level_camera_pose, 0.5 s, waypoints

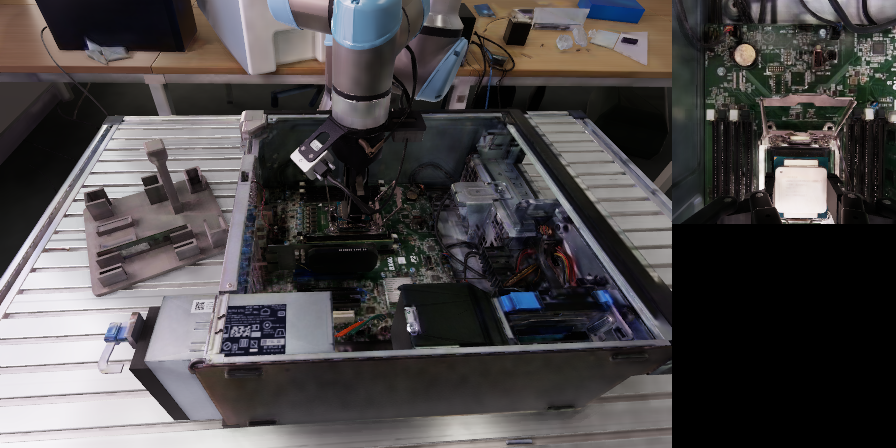R 41 436 457, 1 100 0, 6 0 -100, 45. Camera 464, 2 72 69, 100 -3 0
R510609364501600500506500400045

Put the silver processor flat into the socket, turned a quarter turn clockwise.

R510610364501600501506500400005
